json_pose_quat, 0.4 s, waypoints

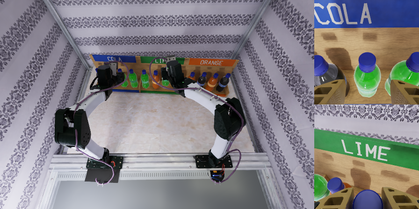R 493 -51 232, 90 21 -39, 23 -97 -1, 28. L 492 255 192, 89 -8 -46, -9 -100 0, 47. Camera -104 1 848, 49 1 -87, 0 -100 -1
{"right": {"position": [0.493, -0.051, 0.232], "rotation": [0.067, -0.827, -0.092, -0.550], "gripper": 0.028}, "left": {"position": [0.492, 0.255, 0.192], "rotation": [0.024, 0.852, -0.037, 0.521], "gripper": 0.047}}

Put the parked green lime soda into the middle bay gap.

{"right": {"position": [0.527, -0.061, 0.210], "rotation": [0.065, -0.823, -0.076, -0.560], "gripper": 0.000}, "left": {"position": [0.494, 0.256, 0.193], "rotation": [0.021, 0.851, -0.035, 0.523], "gripper": 0.048}}
